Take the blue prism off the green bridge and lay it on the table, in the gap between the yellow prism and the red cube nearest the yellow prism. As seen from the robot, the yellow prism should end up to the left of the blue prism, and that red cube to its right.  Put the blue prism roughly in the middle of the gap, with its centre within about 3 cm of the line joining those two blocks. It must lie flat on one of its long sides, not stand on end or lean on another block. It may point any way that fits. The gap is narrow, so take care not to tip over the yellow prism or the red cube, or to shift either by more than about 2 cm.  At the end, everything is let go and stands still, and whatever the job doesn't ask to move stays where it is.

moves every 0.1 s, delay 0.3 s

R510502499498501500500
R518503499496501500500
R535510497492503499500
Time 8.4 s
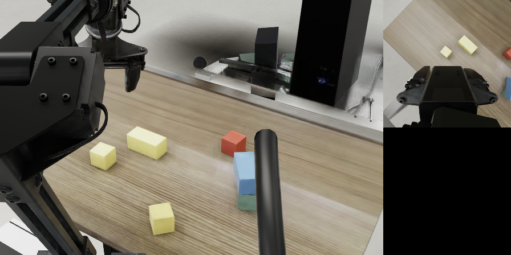C534 R472576396485592537402491482056

R545516496489504499500
R552522495487506499500
R555524496488507498500
R554528495488507498500
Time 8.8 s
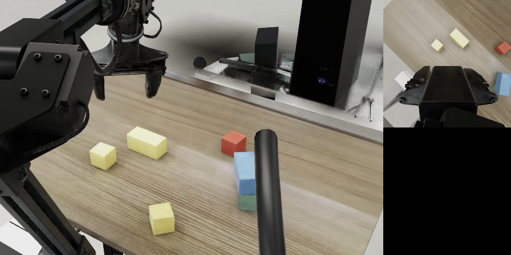C534 R486581394489596527402494483056

R553530495487506497500
R549531496488505497500
R545531497489505498500
R534526499493504498500
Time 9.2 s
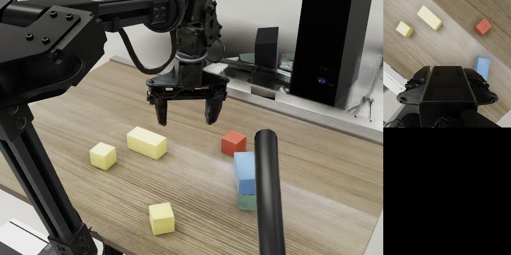C534 R503590393495599512401496490056

R524520501495502499500
R514513503
R510510504
R506506504
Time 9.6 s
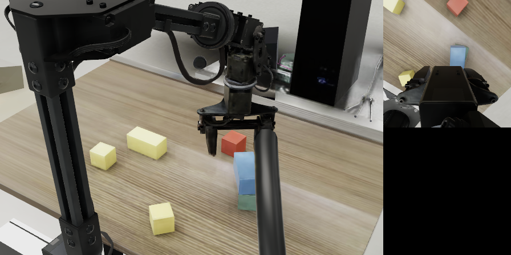C534 R516600391497600499400497495056

R503503504
R502501505
R502500505
R502500505
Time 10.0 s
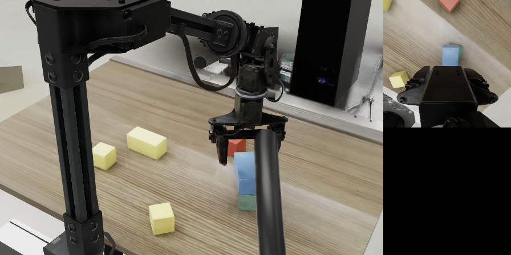C534 R518602391497600498400497495056

R502500505
R501501504
R500500503
hold
hold
